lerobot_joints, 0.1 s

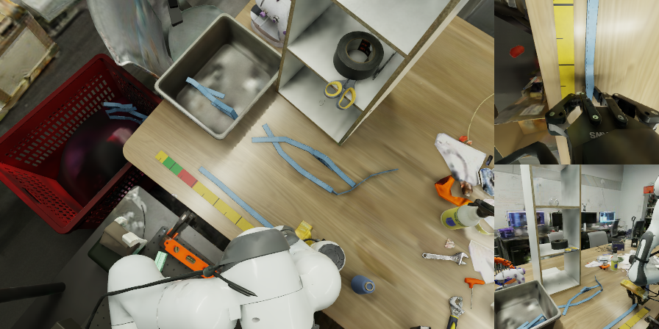R joints -38 38 1 -140 -14 179 66, 368 -253 17, -1 0 -100, 100 0 -1, 19. Camera 224 -94 1320, 19 15 -97, 64 -77 1
{"j1.pos": -37.7, "j2.pos": 38.0, "j3.pos": 0.7, "j4.pos": -139.5, "j5.pos": -13.7, "j6.pos": 178.9, "j7.pos": 66.4, "grip.pos": 24}

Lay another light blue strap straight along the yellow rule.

{"j1.pos": -37.7, "j2.pos": 38.0, "j3.pos": 0.7, "j4.pos": -139.5, "j5.pos": -13.7, "j6.pos": 178.9, "j7.pos": 66.4, "grip.pos": 4}
